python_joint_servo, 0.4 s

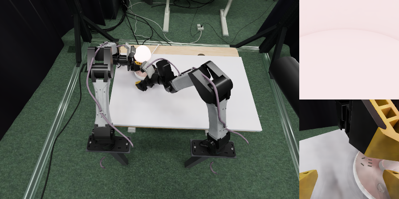R joints 38 119 58 31 -21 -14, 373 113 52, 42 78 -46, 89 -46 3, 94. L joints 3 143 107 -72 87 107, 446 107 97, 3 -100 -6, -100 -3 2, 46. Camera -190 47 824, 48 2 -88, 4 -100 0
right.servo_j([0.657, 2.073, 1.006, 0.544, -0.365, -0.238])
right.gripper.move(0.094)
left.servo_j([0.049, 2.501, 1.864, -1.256, 1.510, 1.873])
left.gripper.move(0.046)

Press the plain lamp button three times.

right.servo_j([0.655, 2.073, 0.994, 0.481, -0.367, -0.240])
left.servo_j([0.049, 2.501, 1.864, -1.256, 1.510, 1.874])
left.gripper.move(0.045)
